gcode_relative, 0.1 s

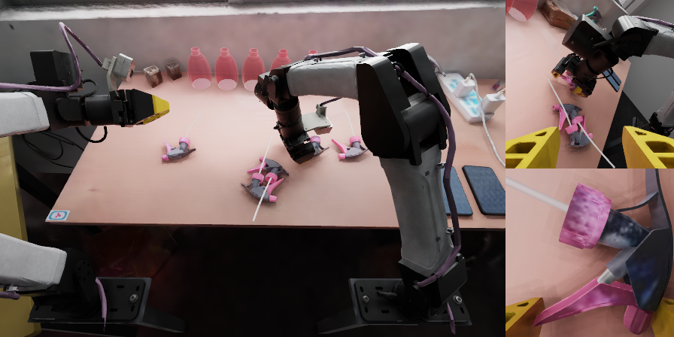R 385 -130 20, 11 -29 -95, -95 -32 -1, 71. L 326 181 214, 28 -95 -17, -63 -31 71, 42. Camera -80 -6 558, 59 0 -81, 0 -100 0

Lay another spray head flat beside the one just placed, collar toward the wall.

T1 G91 G1 X-1.2 Y-1.2 Z-1.0 A-0.4 B0.3 C0.0 S30.3
T2 G91 G1 X0.0 Y0.0 Z0.0 A0.0 B0.0 C0.0 S41.6
